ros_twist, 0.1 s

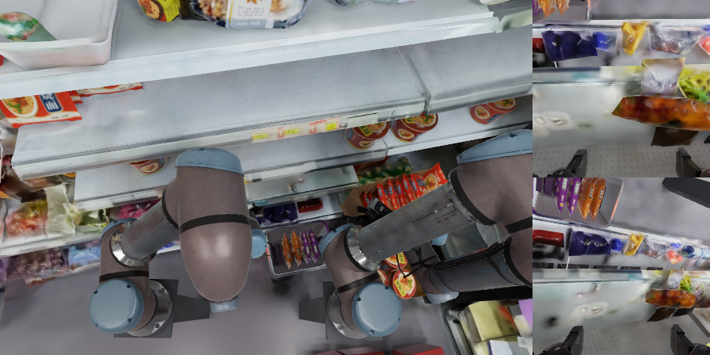R 331 -360 873, 40 62 -67, -51 76 40, 87. L 354 48 846, 62 19 -76, -21 97 7, 88. Camera -11 -29 1934, 41 -1 -91, 1 -100 2

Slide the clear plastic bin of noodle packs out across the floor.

right_twist: {linear: {x: -0.007, y: 0.005, z: -0.049}, angular: {x: 0.03, y: -0.02, z: 0.05}}
right_gripper: {position: 0.087}
left_twist: {linear: {x: 0.000, y: -0.012, z: -0.058}, angular: {x: 0.00, y: 0.00, z: 0.00}}
left_gripper: {position: 0.088}
